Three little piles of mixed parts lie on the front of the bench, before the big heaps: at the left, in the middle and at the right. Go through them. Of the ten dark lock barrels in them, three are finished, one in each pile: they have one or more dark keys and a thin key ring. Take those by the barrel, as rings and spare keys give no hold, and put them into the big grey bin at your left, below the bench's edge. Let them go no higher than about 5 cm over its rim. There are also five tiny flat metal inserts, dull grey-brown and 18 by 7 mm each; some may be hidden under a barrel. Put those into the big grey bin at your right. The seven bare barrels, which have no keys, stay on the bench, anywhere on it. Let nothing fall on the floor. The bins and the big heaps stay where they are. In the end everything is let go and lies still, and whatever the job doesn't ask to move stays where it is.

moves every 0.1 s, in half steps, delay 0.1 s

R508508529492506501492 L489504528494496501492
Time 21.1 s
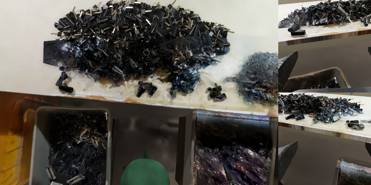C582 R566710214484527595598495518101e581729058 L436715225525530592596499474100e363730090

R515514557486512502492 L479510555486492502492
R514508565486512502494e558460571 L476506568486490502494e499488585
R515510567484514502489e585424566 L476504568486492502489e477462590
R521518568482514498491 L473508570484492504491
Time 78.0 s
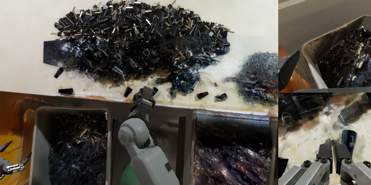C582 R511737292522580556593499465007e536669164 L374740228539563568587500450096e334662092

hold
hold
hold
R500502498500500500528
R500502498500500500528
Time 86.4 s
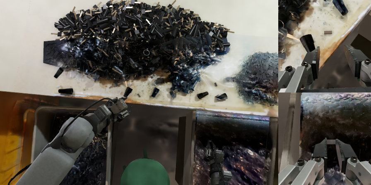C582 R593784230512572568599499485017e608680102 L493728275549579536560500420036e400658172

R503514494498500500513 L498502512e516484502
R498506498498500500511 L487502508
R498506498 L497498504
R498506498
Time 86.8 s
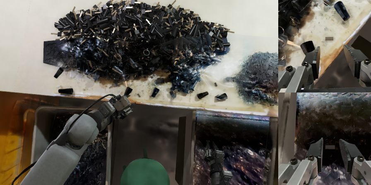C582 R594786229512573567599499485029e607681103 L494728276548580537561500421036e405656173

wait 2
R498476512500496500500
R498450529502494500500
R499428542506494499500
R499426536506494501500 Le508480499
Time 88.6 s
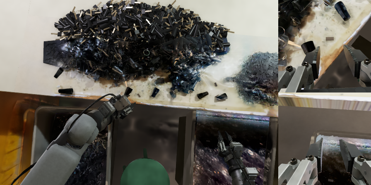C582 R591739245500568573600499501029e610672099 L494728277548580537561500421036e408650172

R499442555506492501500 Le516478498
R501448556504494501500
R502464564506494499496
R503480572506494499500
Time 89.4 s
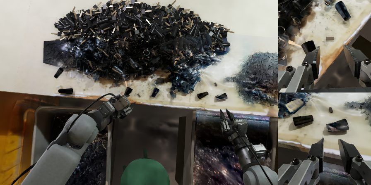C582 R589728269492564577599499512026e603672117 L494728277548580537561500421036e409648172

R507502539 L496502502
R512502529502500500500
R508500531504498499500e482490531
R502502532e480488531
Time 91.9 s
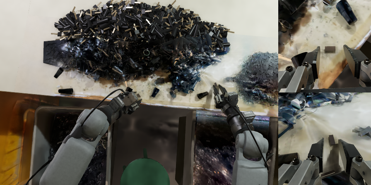C582 R586738296488562578599499516026e577677147 L501738282548579537561500421036e423655174

R504508503 L502512502
R506508499 L500506500
R504508498500500498475 L498504500500502500464
R502508498500500498475 L498504500500502500464
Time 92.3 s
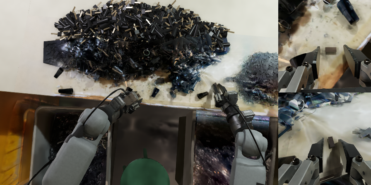C582 R587738297488561578599499516021e574678149 L501739282548579537560500420030e424657174

R501508496498500500485 L498504500500500502476
R505506495 L500504498500500502484
R506506497 L499504496498500500484
R502506498 L500504498498500500484
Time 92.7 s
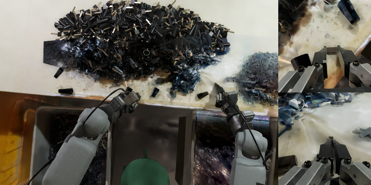C582 R587738297488561578599499516006e574678149 L501739282548579537560501420017e424657174

R502506498 L498504500
R500506498 L500504500
R501490496 L498490498
R501476494 L496476497
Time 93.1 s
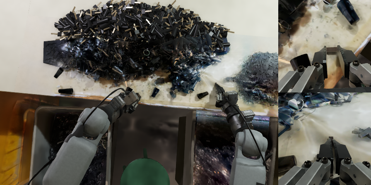C582 R587738297488561578599499516006e575678149 L501739282548580537560500420017e424657174

R501460492 L494458497
R496444497 L492446499
R493430493 L489440493
R493424489 L487436490e459462493
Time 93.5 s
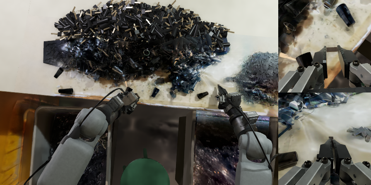C582 R588734294489563577599498515006e580674145 L500732281547580536560500420017e422652174

R493444495 L491456493e471480496
R489468506 L504478498
R489486506 L506496497
R493486505 L502494502
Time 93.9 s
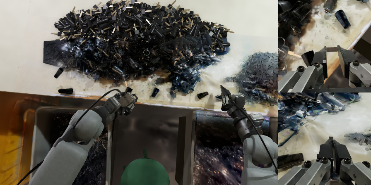C582 R588727292489563577599498516006e584671142 L498727280548580536560500420017e417648173

R495486505 L502494502
R497486506 L502494502
R499486504 L500496502
R499490504 L500496502
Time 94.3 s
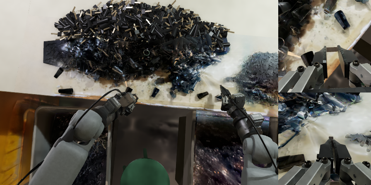C582 R588727292489562577599499516006e584671142 L498726280548580536560500420017e417648173

R498494502 L500496502
hold
hold
hold
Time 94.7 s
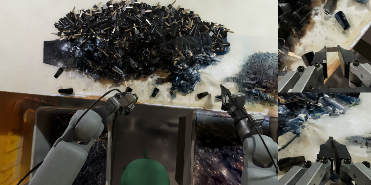C582 R588726293488562578599499516006e585671141 L498726280548580536560500420017e417648173

hold
R502498471500506500496
R504498441500512500496
R497500430498508500496
R481502432496506501496
R487500429496508501496
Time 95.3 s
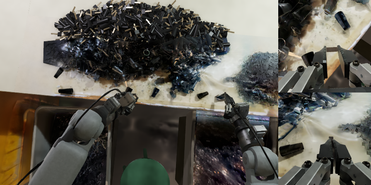C582 R591724283495562578600498507006e595670130 L498726280548580536560500420017e417648173

R493502432498508500496
R493506430498508500496
R493508426496510502496
R495506432498508502496
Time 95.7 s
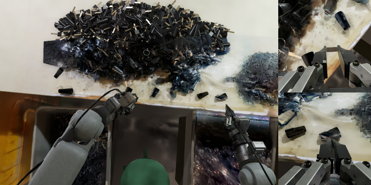C582 R592724269502563578600499499006e603670117 L498726280548580536560500420017e417648173

R494516434498510500496
R497526432496512501496e520494451
R494528436496510501496e516494456
R501536441498512498496 Le508492499
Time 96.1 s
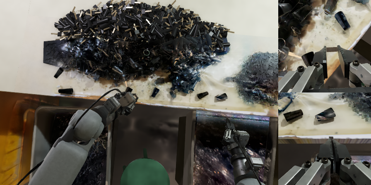C582 R593727255509564576599500488006e608670106 L498726280548580536560500420017e417648173

R499548442498514498496 Le508490499
R497558444494512501496 L496502502
R498562454494512501496 L498502500
R503566459496512501496
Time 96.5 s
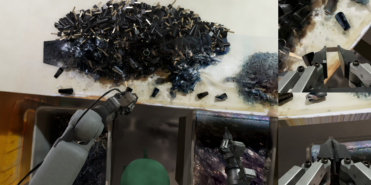C582 R594734246516565574598499479006e609671101 L498725280548580537560500420017e418647173

R499568460496510501496 L502504498
R502570466496512501496 L496508470500502498490
R500572472496512501496 L494512440499504496490
R498574472496510501496 L493514426497506494490
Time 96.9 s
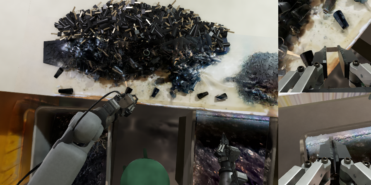C582 R595746240523566572595500470006e609673100 L497726277549579537560500420017e414645172

R498574472496510501496 L498514422499506492490
R499576474496510499496 L496514422499506492490
R499574476494510499496e491534511 L496514424497506494490
R503572473496510501496e493534507 L496512426497506494490
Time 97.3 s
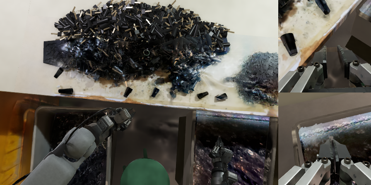C582 R596760236528567569593499463006e608677102 L495729263553577535558498418017e400641169

R505568473498510500496 L496512422499506494490
R504568471496508501496 L493512426499506494490
R502564471496506501496 L496516424497506494490
R506558471 L495516426497504494490
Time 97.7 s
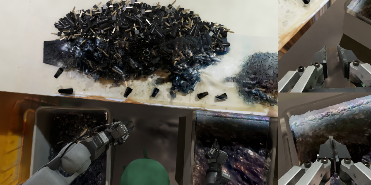C582 R596772231532568566590499457006e607682104 L494731249558575533554495416017e390639165

R504556471 L495516426497504494490
R504552471 L499516428499506494490
R502550471 L504520425499506494490e456522484
R502548471e497522492 L507520427498506496490e460526485
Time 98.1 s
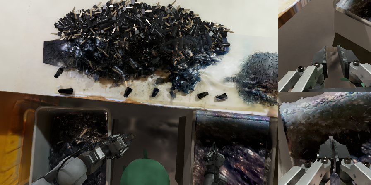C582 R597781226533568566590499456006e606685103 L494734236562572531551493414017e382640161

R502530482498502498516e497518492 L517520427497506494490
R501514492498502500516 L523518428499506492490
R498502500500500500513 L521522431497506492490
R493478511500504500500 L526522434497504494490
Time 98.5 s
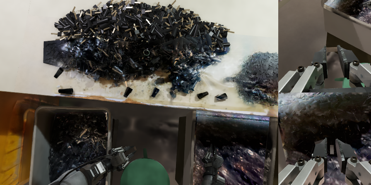C582 R598786224533568565589499455019e606687103 L497738222566569528548491413017e377644160

R487452524498508500500 L532524437499504494490
R477434537500508502500 L536524435497506494490e497532506
R478430535502510502500 L541524440497506494490e503536510
R482432531500510500500 L547522445497506492490
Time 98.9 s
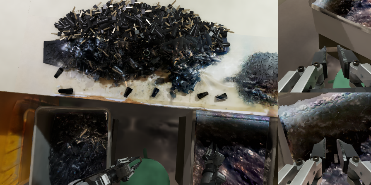C582 R597777228538569562586498449020e605686105 L503742211570567526545489411017e376648161

R480432531500508500500 L550522447497506494490
R482430531500508502494 L552524451499504494490
R483432526500508502494e492504517 L555522455499504494490
R483430526502508500495e490506519 L554524453497506494490
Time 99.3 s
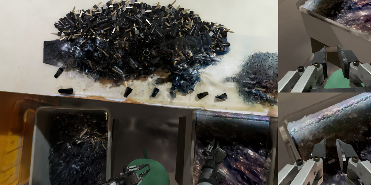C582 R594763233542569559582498443018e604684110 L513746202573564524541486410017e380654164

R483434524500510502495 L555520457499506494490e528540517
R483432524500510502500 L555522459499504494490e528546517
R487426528502510500500 L555522459497504494490
R488432530500510500500 L555522461497504494490
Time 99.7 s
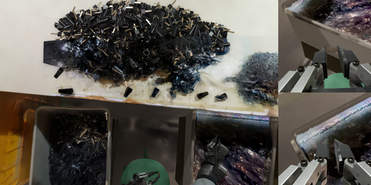C582 R592749238546570555578499437012e602684115 L524750193577561521537484409017e387661167

R486434532500510500500 L554522465499504494490
R488434534500510500500 L554522463499504494490
R487438538500510500500 L554522463499504494490
R486440546500512500500 L556524463499504494490e537550507
